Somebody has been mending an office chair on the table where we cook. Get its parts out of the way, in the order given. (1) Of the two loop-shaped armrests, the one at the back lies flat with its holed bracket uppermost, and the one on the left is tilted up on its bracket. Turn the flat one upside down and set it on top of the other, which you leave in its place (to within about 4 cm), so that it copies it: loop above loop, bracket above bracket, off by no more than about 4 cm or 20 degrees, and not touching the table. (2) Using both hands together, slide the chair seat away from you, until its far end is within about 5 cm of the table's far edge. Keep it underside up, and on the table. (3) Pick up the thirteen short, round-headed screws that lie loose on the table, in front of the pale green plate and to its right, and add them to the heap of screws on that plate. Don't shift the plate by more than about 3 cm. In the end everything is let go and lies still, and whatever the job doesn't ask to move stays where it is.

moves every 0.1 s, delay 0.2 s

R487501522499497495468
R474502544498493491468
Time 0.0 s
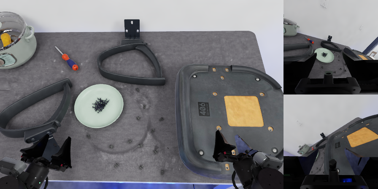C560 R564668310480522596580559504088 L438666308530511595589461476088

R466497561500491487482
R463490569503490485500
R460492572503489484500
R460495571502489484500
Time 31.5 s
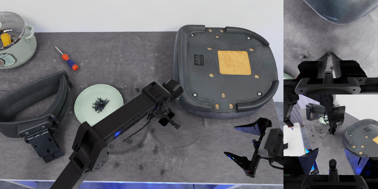C560 R567672306430557543552500586087 L520715343513598512570500428013

L491467500499500501488
L469472508498499502490
L448488515496499505490
L434498524495498506490
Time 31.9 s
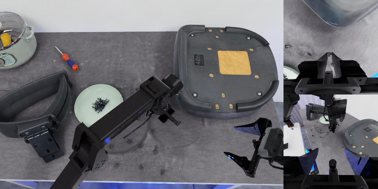C560 R567672306430557543552500586087 L516707343512599511570499429013

L432500525495499506490
L435499522496500505490
L436499521496501505490
L439503521496501505490
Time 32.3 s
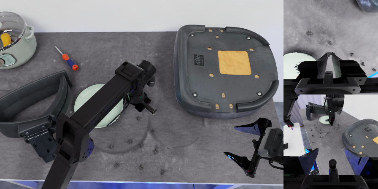C560 R567672306430557543552500586087 L487707355504600504573499432013

L440508521496501504490
L459515513497501503490
L477515506
L495509502
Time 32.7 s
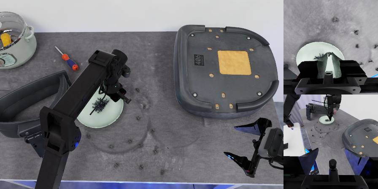C560 R567672306430557543552500586087 L467710362500600500575499434013

L501502501
hold
hold
hold
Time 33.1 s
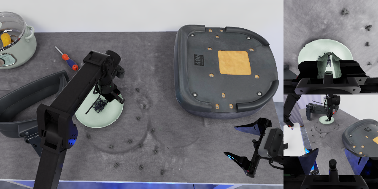C560 R567672306430557543552500586087 L467712362500600500574500433013

hold
hold
hold
L500499500500500500522
L500499500500500500522
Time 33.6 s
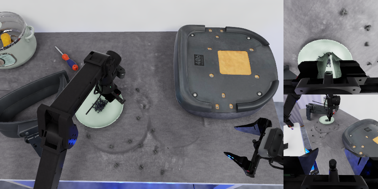C560 R567672306430557543552500586087 L467712362500600500573500432013

L514487508505500496516
L528476515510499491500
L553483526521498481500
L570495534529496473500
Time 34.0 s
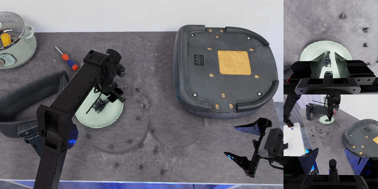C560 R567672306430557543552500586087 L471708365504600506573501432034

L561499534527496475500
L542497529520497482500
L518494518510497490500
L506495510505498495500
